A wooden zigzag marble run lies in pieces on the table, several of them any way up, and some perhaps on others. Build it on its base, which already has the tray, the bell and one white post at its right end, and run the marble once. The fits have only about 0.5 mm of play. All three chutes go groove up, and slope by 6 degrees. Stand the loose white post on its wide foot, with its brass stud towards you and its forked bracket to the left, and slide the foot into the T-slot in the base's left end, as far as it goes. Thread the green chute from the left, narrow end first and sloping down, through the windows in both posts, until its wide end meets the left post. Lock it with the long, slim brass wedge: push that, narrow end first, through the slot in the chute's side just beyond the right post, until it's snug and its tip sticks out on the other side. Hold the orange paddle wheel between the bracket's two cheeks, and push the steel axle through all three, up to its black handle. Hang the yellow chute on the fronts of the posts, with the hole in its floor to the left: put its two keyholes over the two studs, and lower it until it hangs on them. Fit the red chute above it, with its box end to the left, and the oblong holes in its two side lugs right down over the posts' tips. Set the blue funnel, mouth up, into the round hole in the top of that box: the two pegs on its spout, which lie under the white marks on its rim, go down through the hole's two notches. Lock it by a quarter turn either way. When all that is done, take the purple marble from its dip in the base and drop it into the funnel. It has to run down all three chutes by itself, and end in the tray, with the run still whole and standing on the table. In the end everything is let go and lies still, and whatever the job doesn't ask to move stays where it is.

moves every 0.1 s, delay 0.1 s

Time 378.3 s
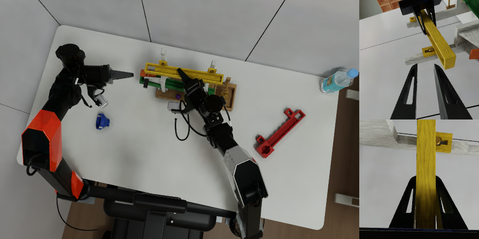C580 R501711329446505584491400500019 L464702322599511501489596525021

R501510501
R501508501
R501506501
R501505501
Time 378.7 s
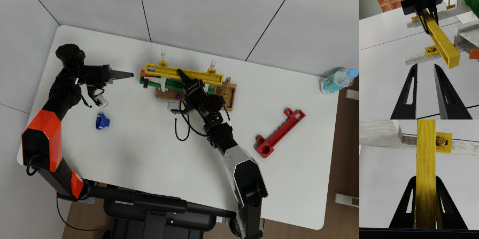C580 R501712329446506584491400501019 L464702322599511501489596525021

R501505501
R500504501
R500503500
R500502500
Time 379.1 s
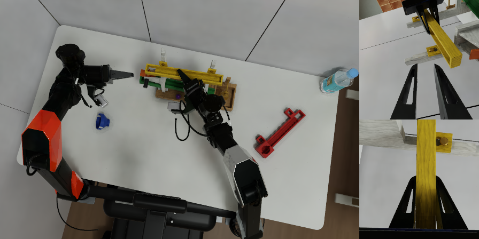C580 R501712329446507584491400502019 L464702322599511501489596525021

hold
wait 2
R500501500500500500527
R500501500500500500527
R500499500501500500521
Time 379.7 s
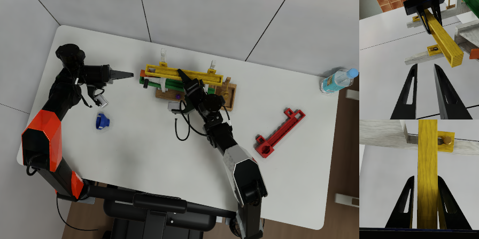C580 R502714330446508584490401503033 L464702322599511501489596525021

R498490497
R498489497
R498492498
R499493498
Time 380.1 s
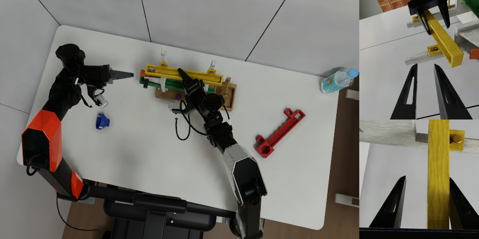C580 R502716330447509584490401504045 L464702322599511501489596525021

R503492492
R507493486
R510494483
R510496484
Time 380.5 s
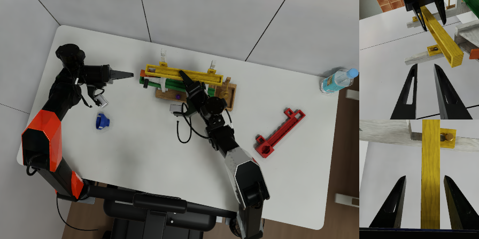C580 R504714327447508584490401503045 L464702322599511501489596525021

R509498487
R507499490
R506499492
R506498493
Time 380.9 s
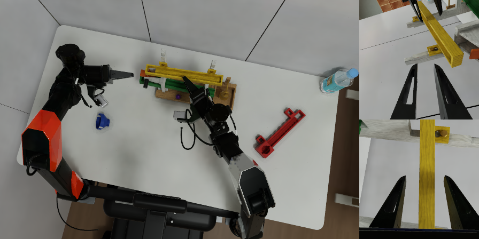C580 R507713321447508584490401503045 L464702322599511501489596525021

R505498494
R505498494
R505498493
R505499494
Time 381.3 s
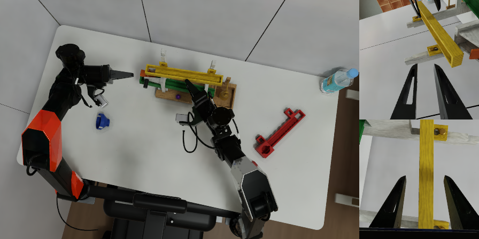C580 R508713319447508584490401503045 L464702322599511501489596525021

R503498496
R502499499
hold
hold
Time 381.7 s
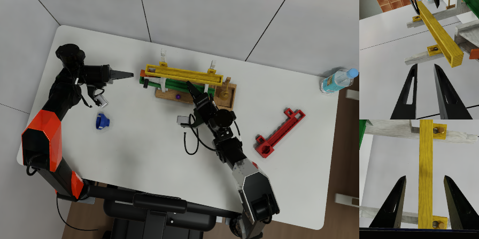C580 R509712318447508584490401503045 L464702322599511501489596525021

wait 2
R508500498497500498527 L509504493502496502523
R514500495494500496527 L518508485504493504523
R521498492492500496515 L525509473506493503512
R523496490491499496500 L527506468508492503500
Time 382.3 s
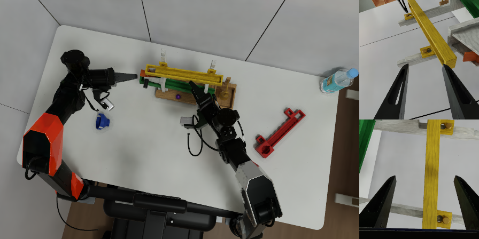C580 R512714316446515583487401510071 L468706321598515511483595526043

R522497491492500496500 L523505469507494502500
R522499489492500495500 L522505468507495501500
R523504486490498494500 L522509469508493501500
R524504486490499495500 L522511468507494501500
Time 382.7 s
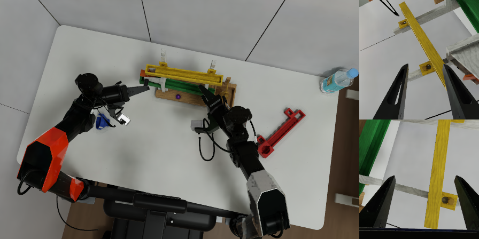C580 R522716311446532578479405525072 L477711312595517528474591534044

R525505486491499494500 L521513466507495501500
R525509484490498493500 L521515465508495501500
R524509485490499494500 L520516466507496502500
R524510485490499493500 L520517467507496503500
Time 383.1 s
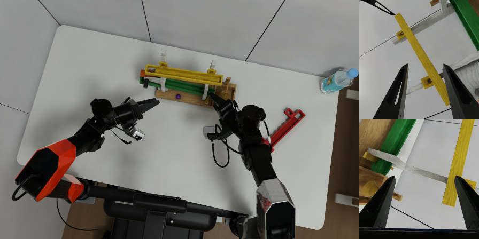C580 R531720304448548571470412537072 L484717302590515540468586539044

R524512483490498493500 L520519467507495503500
R522511485491499494500 L519519469505497503500
R523512484490499493500 L521522468505496504500
R525513481488499492500 L522522469507494505500
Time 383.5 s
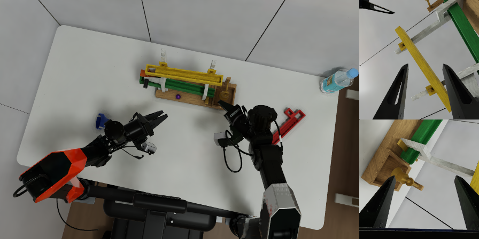C580 R540725297451563561460422548072 L489722293584513553460581544044

R521510485490500494500 L521520471505498505500
R521511486490500494500 L523513478505498503500
R524514482488499492500 L525504486507495500500
R521513486489500494500 L523504488505497500500
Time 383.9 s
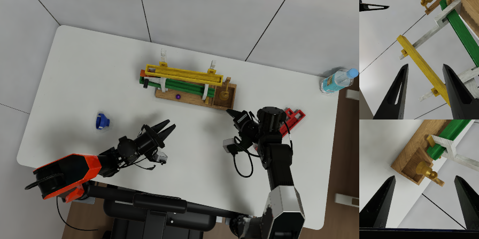C580 R549730290457576550451435558072 L496725286579509561454575548044

R521512486489500494500 L521503492504498500500
R525514483487499492500 L518499497505497499500
R520511487490500494500 L514498498503499498500
R520511487489500494500 L508502498
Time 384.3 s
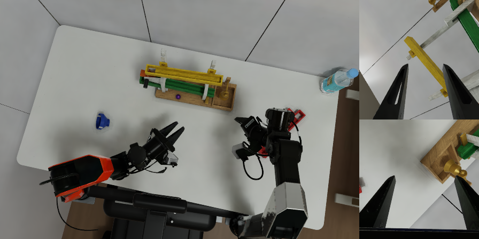C580 R557734283464585537446448566072 L502724285577504564454573550044

R525512481486499492500 L503503499
R520510486490500495500
R520510487490500495500
R525512481486499492500
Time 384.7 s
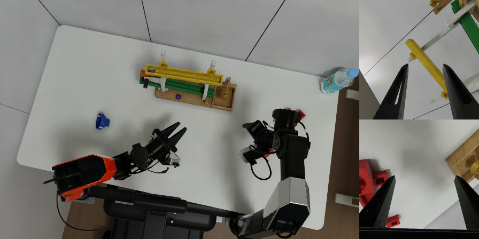C580 R564737277470592525441462571072 L503725285577504564454573550044

R519509487489500495500
R517509490490499496500
R520510488489499494500
R519511489489500495500
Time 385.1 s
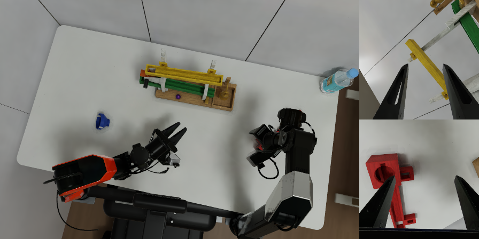C580 R573741271480598508437481575072 L503725285577504564454573550044

R515509491491499496500
R513508493492499497500
R511507494494500498500
R509506495495500498500
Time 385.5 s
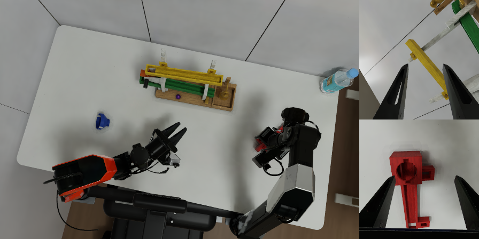C580 R578744268484599498436491576072 L503725285577504564454573550044

R506504496496499498500
R505504497496499499500
R506504497496500499500
R507504496496500498500
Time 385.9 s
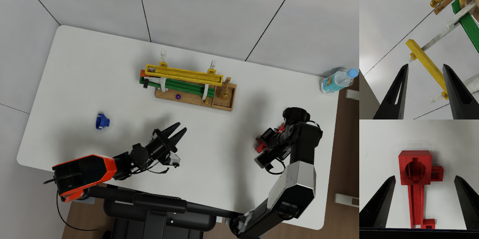C580 R580745266486599493435496576072 L503725285577504564454573550044

R507504496496499498500
R505503497497499499500
R503502499
hold
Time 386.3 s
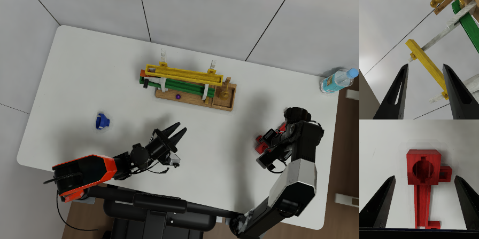C580 R582746265487599490434499576072 L503725285577504564454573550044

hold
hold
hold
hold
hold
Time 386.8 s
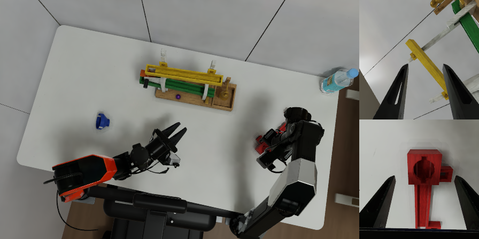C580 R582746265487599489434500575072 L503725285577504564454573550044

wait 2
R498509499
R497518498
R496521496
R496517496
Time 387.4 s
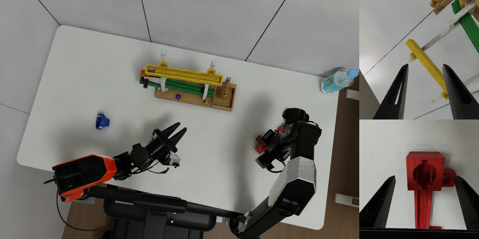C580 R582752264487599488434500575072 L503725285577504564454573550044

R496513498
R496510498
R497506499
R497504499
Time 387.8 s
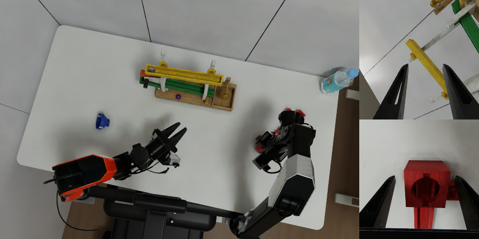C580 R581757263487598488434501575072 L503725285577504564454573550044

R498505500
R497506499
R497506499
R497506499
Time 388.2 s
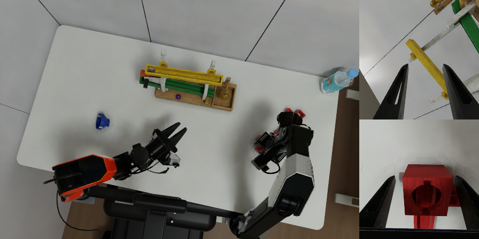C580 R581759263487598488434501575072 L503725285577504564454573550044

R498503500
hold
R499499501
R499499501
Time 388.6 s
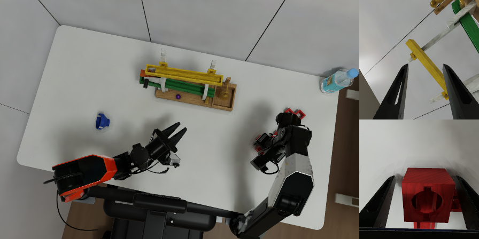C580 R581760263487598488434501575072 L503725285577504564454573550044

R498499501
hold
hold
hold
hold
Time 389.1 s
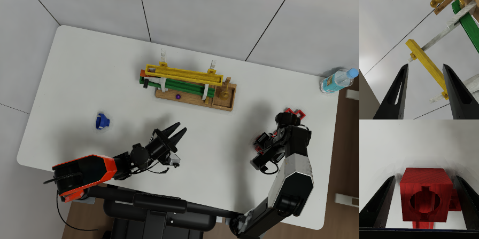C580 R581760263488599489434500575072 L503725285577504564454573550044

hold
R500500500500501500460
R500500500500501500460
R500500500500500500460
R500500500500500500460
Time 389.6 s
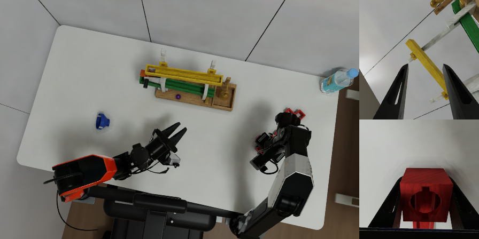C580 R581760263488599489434500576046 L503725285577504564454573550044

R500500500500500500460
R500500500500500500460
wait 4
R501487500 L504500504
R501474500 L508501508
